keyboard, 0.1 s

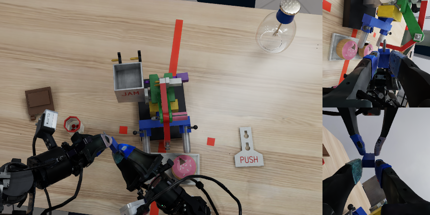R -86 732 161, -74 -31 60, 51 -84 20, 15. L -109 722 174, 69 53 48, 51 -84 19, 15. Camera 895, 0 95 32, 100 0 0

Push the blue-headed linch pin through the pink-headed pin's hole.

R> a1 x13 L> f1 s1 x15
